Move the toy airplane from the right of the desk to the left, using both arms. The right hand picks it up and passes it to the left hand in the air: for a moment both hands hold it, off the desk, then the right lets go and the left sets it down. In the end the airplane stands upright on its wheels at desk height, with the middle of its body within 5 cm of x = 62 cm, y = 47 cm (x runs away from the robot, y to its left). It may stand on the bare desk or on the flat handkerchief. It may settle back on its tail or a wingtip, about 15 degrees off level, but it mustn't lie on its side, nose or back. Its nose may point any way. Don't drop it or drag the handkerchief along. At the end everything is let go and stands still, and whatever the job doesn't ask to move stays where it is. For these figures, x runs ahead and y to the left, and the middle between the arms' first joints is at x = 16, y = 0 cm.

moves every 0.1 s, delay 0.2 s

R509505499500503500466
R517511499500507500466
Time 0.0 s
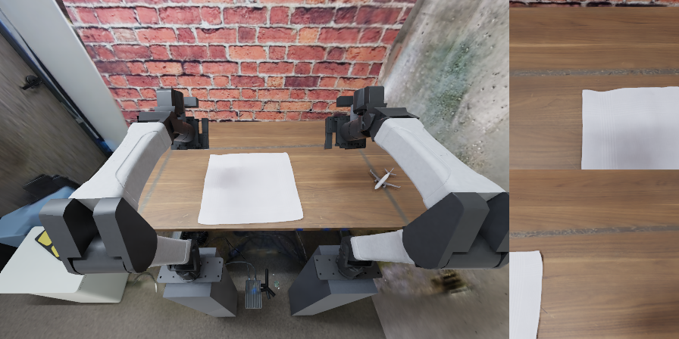C546 R566603373502568573600499498073 L439602374501567575600500499074

R535523497502514500479
R549537494502521500500
R562550491503527500500
R568552493506531499500
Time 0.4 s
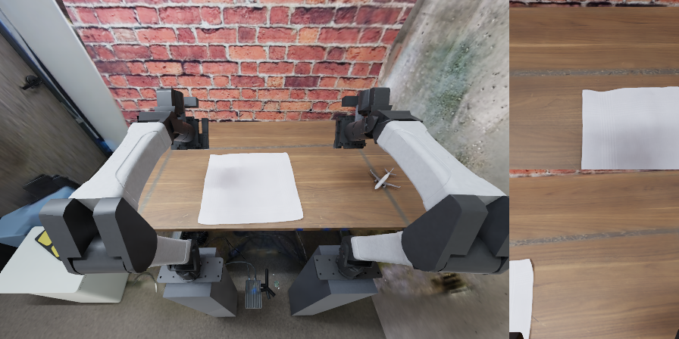C546 R572605373507566575600500491038 L439602374501567575600500499074

R572549496509533498500
R574545498512534497500
R574542500512533497500
R573544500509532498500
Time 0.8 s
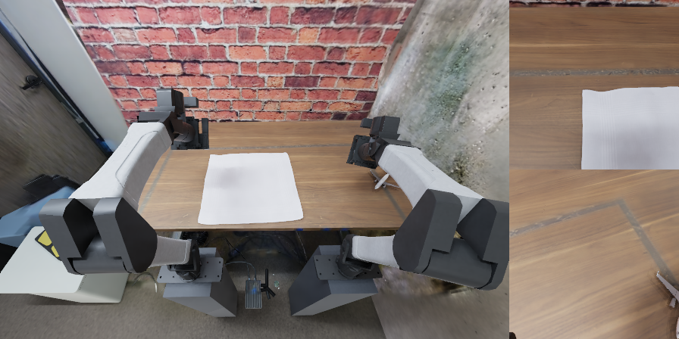C546 R593621369530564571592500461040 L439602374501567575600500499074

R565545499505528499500
R557542497503524499500
R543535496502518500500
R533530495500514500500
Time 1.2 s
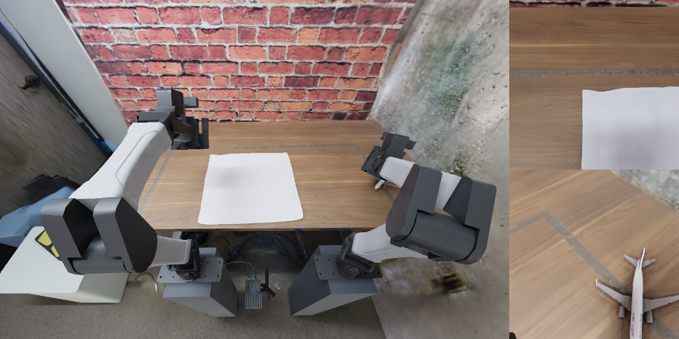C546 R614633369552558563576503436040 L439602374501567575600500499074

R519524493499510501500
R509520493498506501500
R504517492498504501500
R503517491497504502500
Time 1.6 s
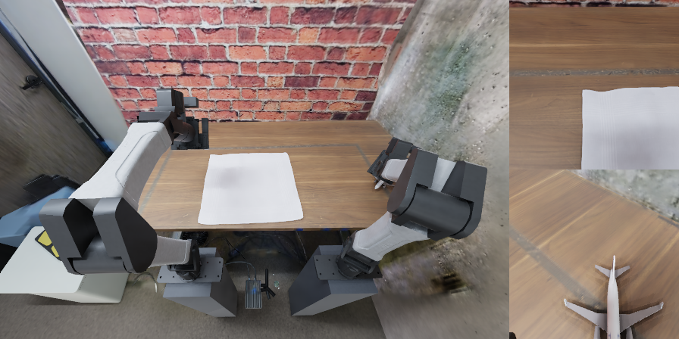C546 R624638370559555559568504427040 L439602374501567575600500499074

R501520489496504502500
R501521488495504503500
R500520489495503503500
R499515492496502502500
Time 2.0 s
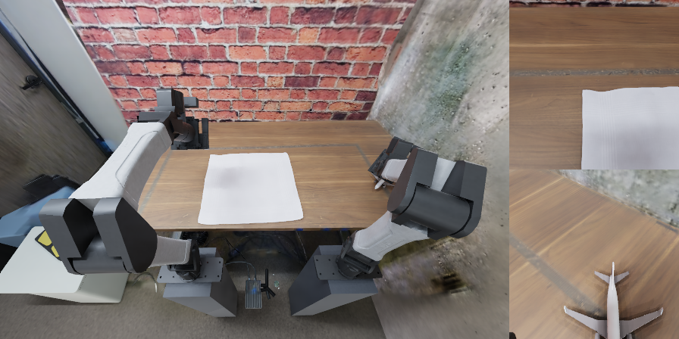C546 R625638370561554559568505426040 L439602374501567575600500499074

R499507495
R499503498
hold
hold
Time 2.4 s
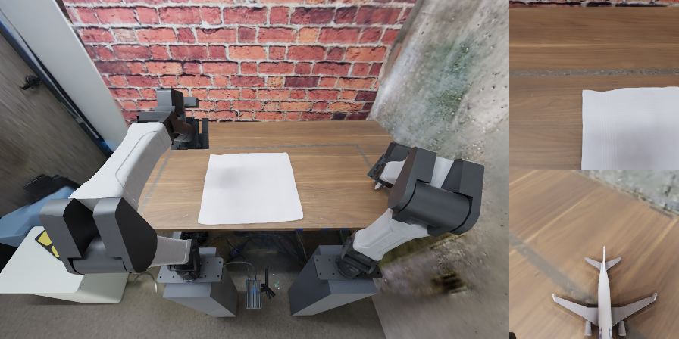C546 R625642367561557555566503425040 L439602374501567575600500499074

hold
R503508500498500502500
R506516500495500503500
R509522501494500504500
R510521504494499504500
R510511509497498502500
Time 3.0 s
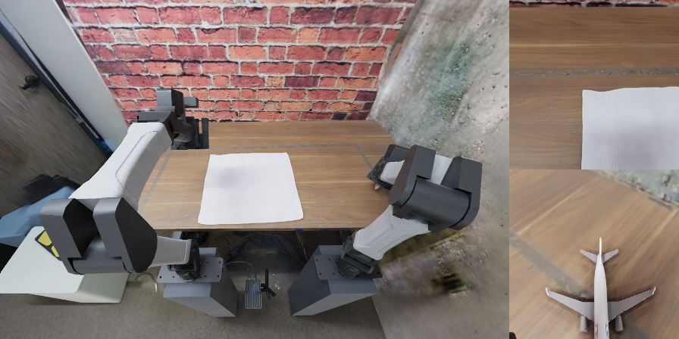C546 R625649365560562551564501423040 L439602374501567575600500499074

R509503514499497501500
R508497515500496500500
R507495514501496500500
R505494512501496500500
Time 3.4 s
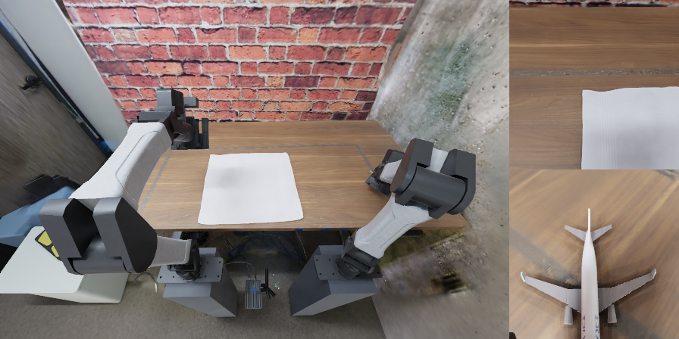C546 R627655365558567546563499422040 L439602374501567575600500499074

R503494510501496500500
R503494509501496500500
R503494509501496500500
R503494509501496500500
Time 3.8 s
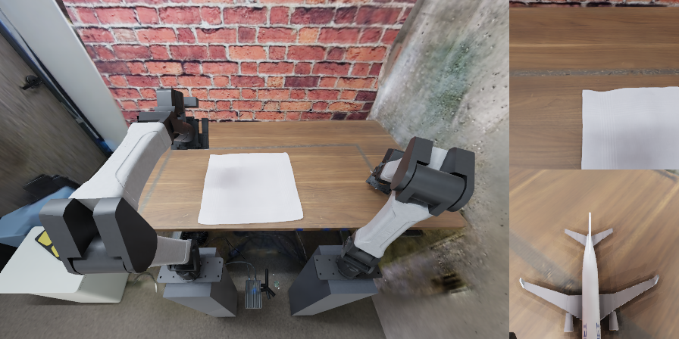C546 R628655366558567546563499422040 L439602374501567575600500499074

R503493509501496500500
R502494508501496499500
R499496505500497500500
R498499502
hold
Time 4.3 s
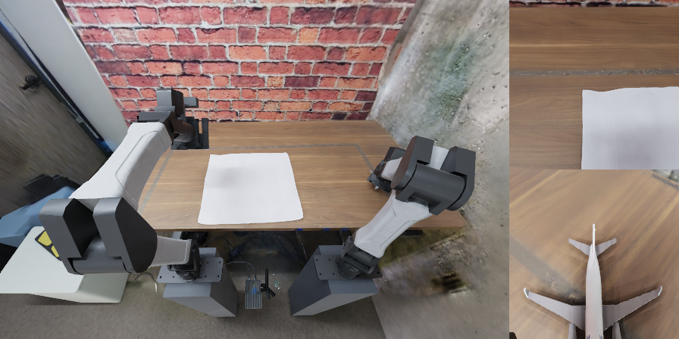C546 R629654368558566548564499423040 L439602374501567575600500499074

hold
hold
hold
hold
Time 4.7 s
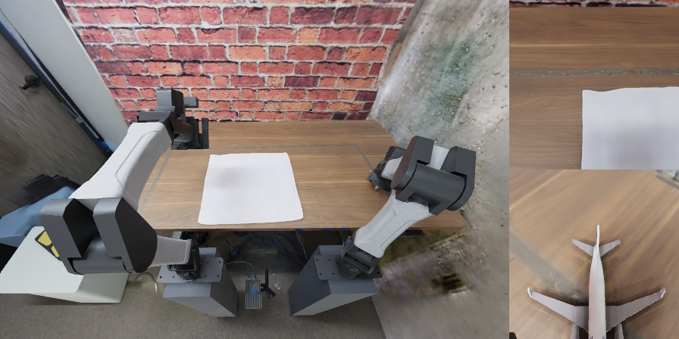C546 R629654368557567548565499424040 L439602374501567575600500499074

hold
R500499500501500499460
R500499500501500499460
R500499500501500499475
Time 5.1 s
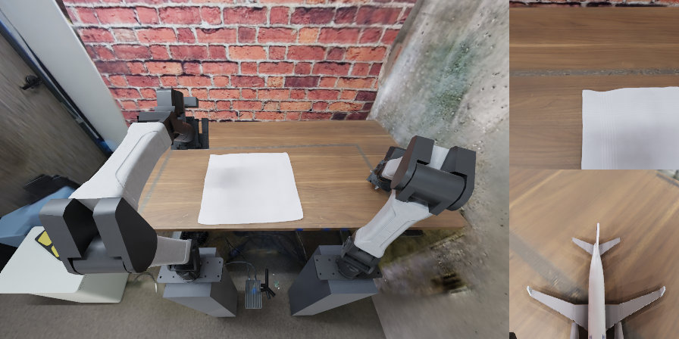C546 R629654368557567548565499424032 L439602374501567575600500499074

R500499500501500499488
R500499500501500499488
R500499500501500499488
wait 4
R497489499503499498490 L504501500499503501466
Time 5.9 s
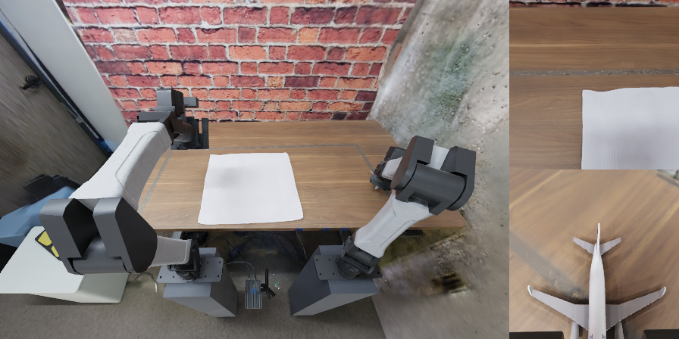C546 R629654368557567548565499424012 L439602374501567575600500499074

R494478499505499497490 L509502501499507501466
R476463499507491495490 L515503502498512503479
R461448503508483492490 L522505502497518504500
R437450508504469492490 L530508503495525505505
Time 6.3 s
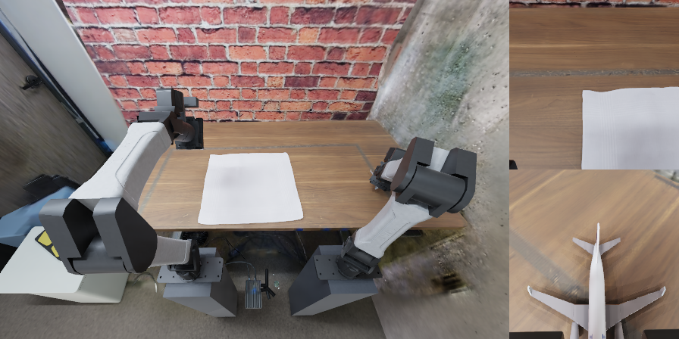C546 R628652367557565550566500425012 L439602374501566575600500498037

R422461509498459493490 L533513503493529506500
R417480506491453495490 L534519501492532507500
R417495500486451495490 L535523497491534507500
R420503496483451495490 L534523495491535507500
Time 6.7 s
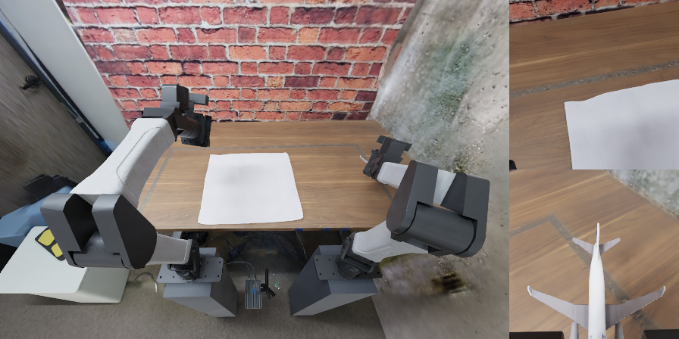C546 R611634372546553572585498447012 L447600376513565575597505478040

R422503496483450495490 L534521495491536507500
R425497498485450495490 L533521495492536506500
R428489501489450496490 L533521493493536505500
R429487503491449497490 L533523491494536504500
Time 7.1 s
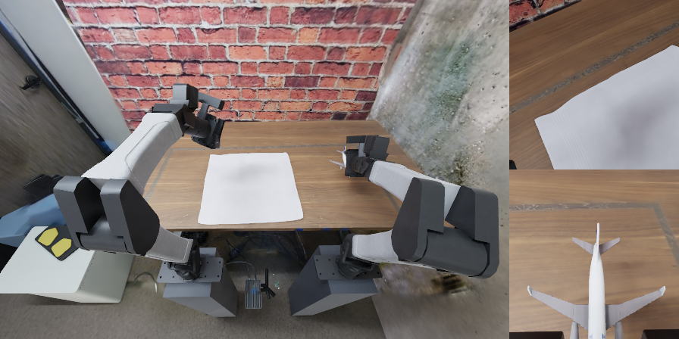C546 R586634372510562578599489496012 L455602378530568566586511450040

R429493501489449498490 L533522491494535504500
R428500498488450499490 L534522491495535503500
R427501496488450500490 L534521492496535502500
R426500494489450503490 L533522491496534500500
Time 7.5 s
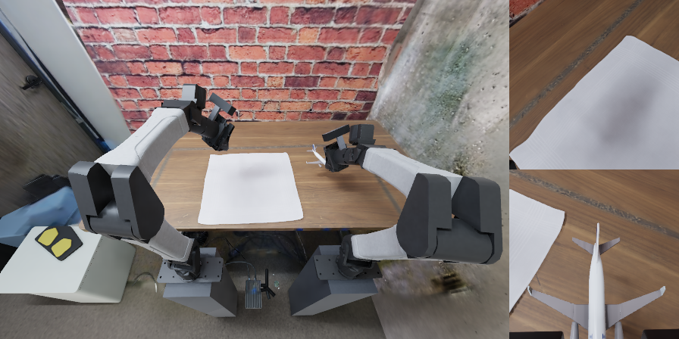C546 R564630376475568569588486545012 L464605379546570554565514426040

R426498495490451504490 L533522491496532499500
R423496494492451506490 L532522490496530498500
R419496493492452508490 L531521489496528498500
R423496491493457509490 L528520489496525498500
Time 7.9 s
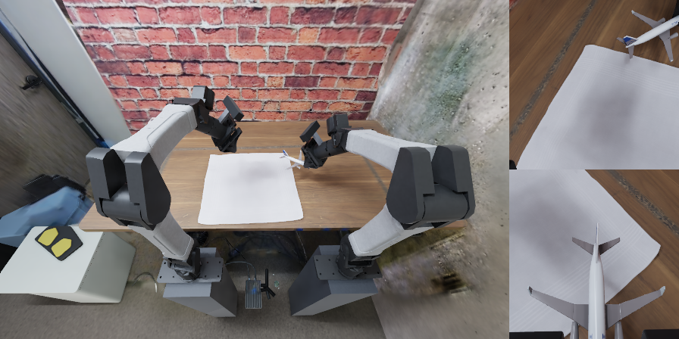C546 R542631378446572543555493583012 L472608380559570540541516410040

R429497491494462509490 L526519490496522498500
R445497489495471508490 L523519490495518498500
R457496490496478507490 L520519490495516498500
R476496491496487505490 L514517490494511499500
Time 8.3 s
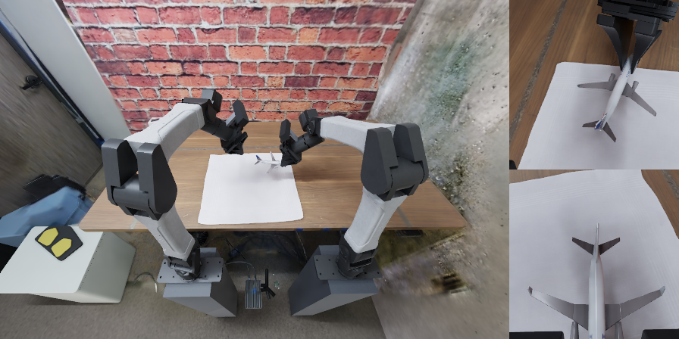C546 R518631379429569512515498599012 L480610380568568527521517404040

R487496493496493503490 L510515490494508499500
R494497494496496502490 L507513490494505500500
R496497495496497501490 L506512491494505500500
R496497496496498501490 L505512491494504500500
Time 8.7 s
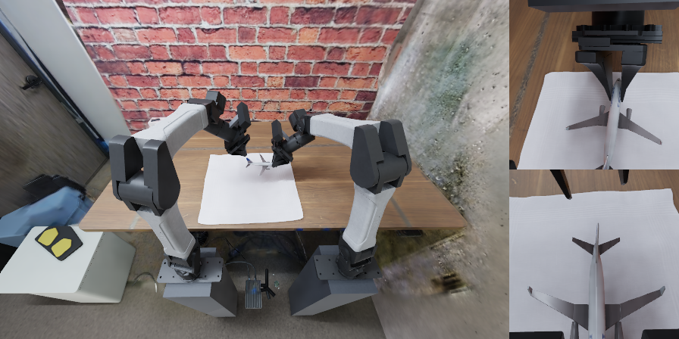C546 R510631377425566502502499600012 L483611379571567522514518403040

R496497497496499501490 L505512491494504500500
R497498497497499500490 L504512492494503500500
R498500497 L502509494495502500500
R498500497 L501505497497501500500
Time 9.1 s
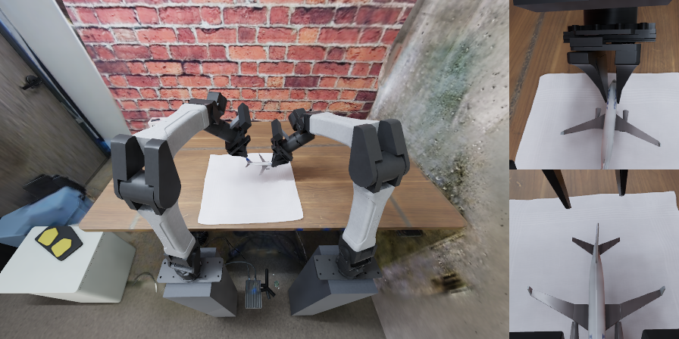C546 R510630377424565500501501600012 L484613378571568519511516402040

R499501498 L500501499
hold
hold
hold
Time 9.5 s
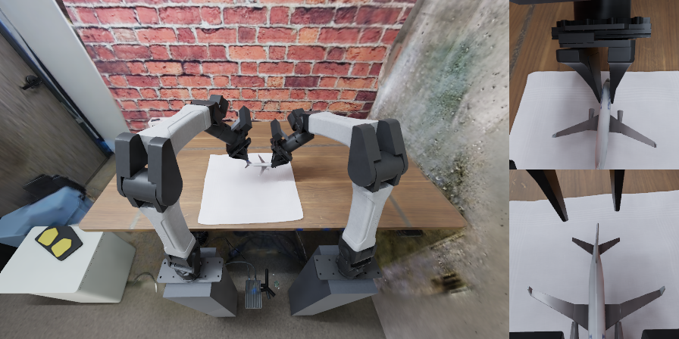C546 R510630376424565498500503600012 L484615377571568515510512401040

hold
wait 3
L505508501498501501500
L510516502496503501500
L515525502494504502500
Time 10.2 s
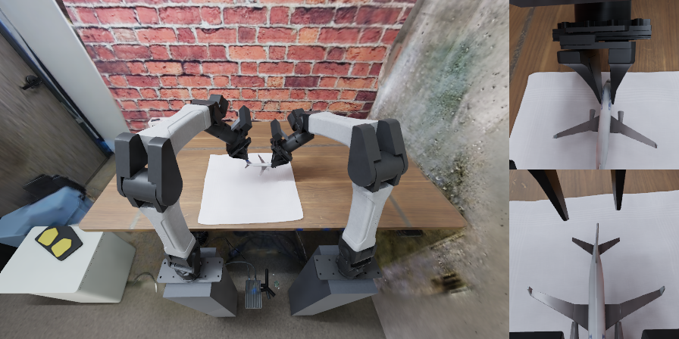C546 R509630376424565498500503600012 L484614377572568515510512401040

L518530501492505502500
L519529501493506502500
L519525502494506502500
L516519501496505502500
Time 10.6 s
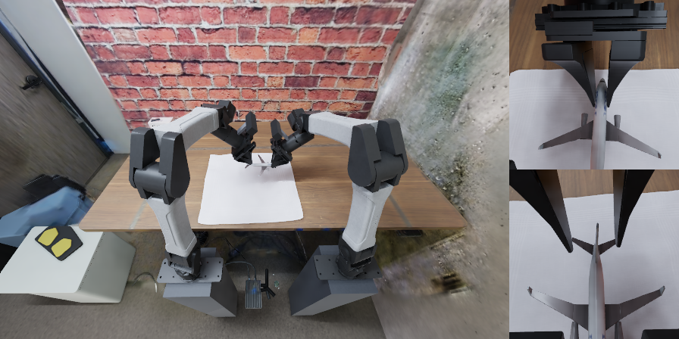C546 R509630376424565498500503600012 L489623377571570507505504400040

L513515500497504501500
L509510499498503501500
L506508500
L504505500
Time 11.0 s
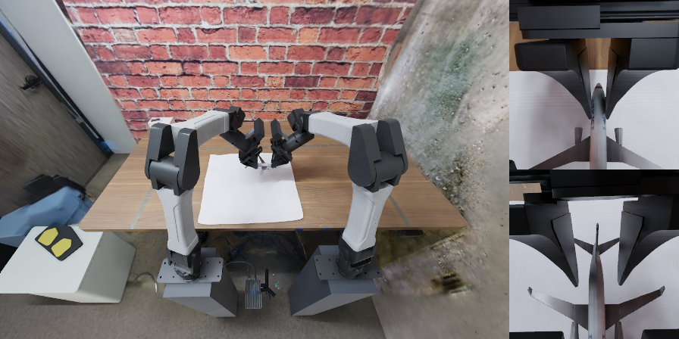C546 R509630376424565498500503600012 L494629378570572499500499400040

L502503499
L501502500
L501502500
L501502500
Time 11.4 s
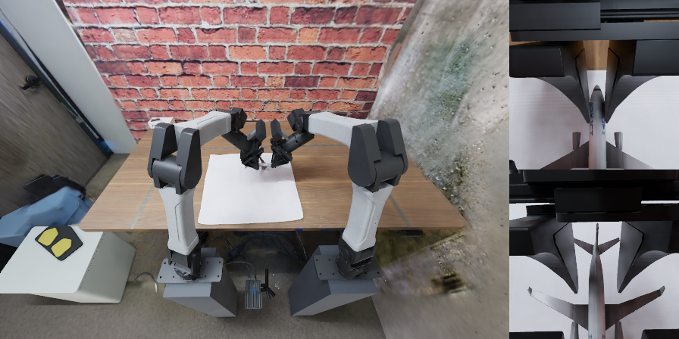C546 R509630376424565498500503600012 L495630377569572498499498400040

L501502500
L501502500
L501502500
L500502501
L500502501
L499502501
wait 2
L500501501500500500460
L500502501500500500460
L500501501500500500474
L499500500500500500487
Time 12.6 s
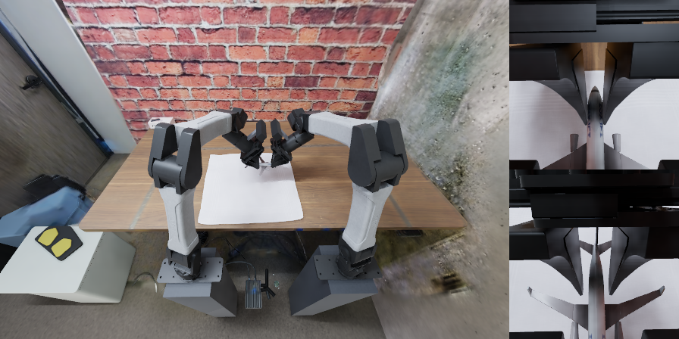C546 R509630376424565498500502600012 L496631378569572498498498400013

L499500500500500500487
L499500500500500500487
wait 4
R500500500500500500534
R500500500500500500534
R500500500500500500530
R500500499500500500509
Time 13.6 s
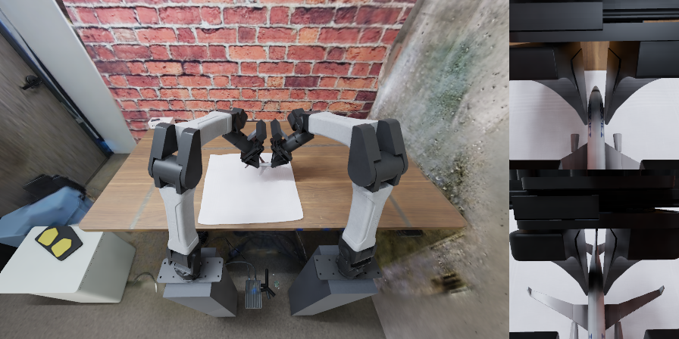C546 R509630376424565498500502600037 L496631378569572498498499400013

hold
hold
hold
hold
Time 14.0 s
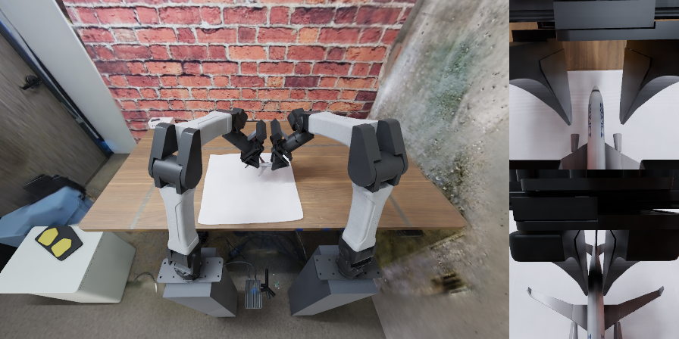C546 R509630377424565499500502600046 L496631378569572497498499400013

R504490499502501501500
R508479500505502502500
R519464500509505503500 L490500501499497500490
R528449499514508504500 L479500503499494500490
R533449501514509504500 L457500506498488501490
R532457502512509503500 L438499509498482500490
R520477501506506502500 L424493511500479500490
R510493498502503501500 L418486512503477500490
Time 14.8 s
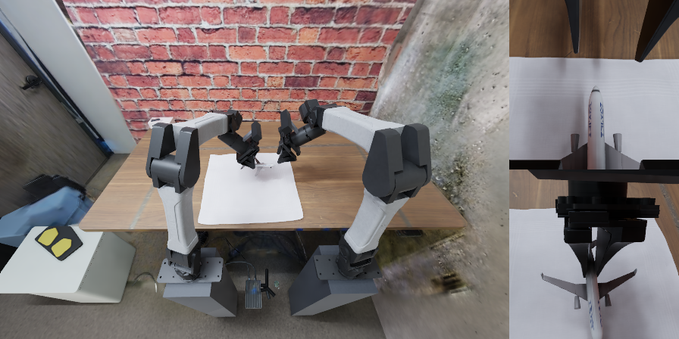C546 R517615377422562514508488599046 L485634379568573501508494401013

R505499497 L419481512506478500490
R504497497 L420482511507478500490
R503494499 L420486510508478501490
R503494499 L420489511508478501490
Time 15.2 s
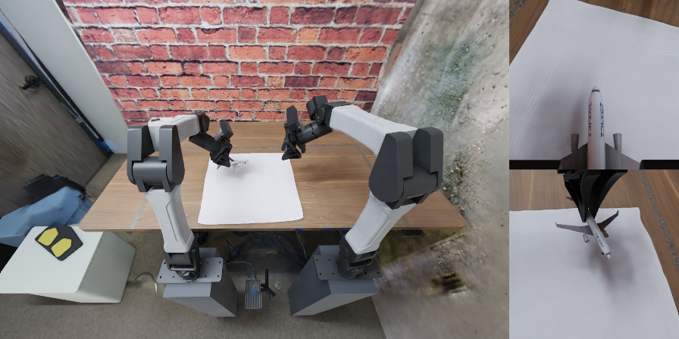C546 R519615377423561515510488599046 L460634384566573517532493406013

R503494499 L419489514510479502490
R503494499 L419489517511479503490
R502496499 L418492519511480504490
L417495522510480505490
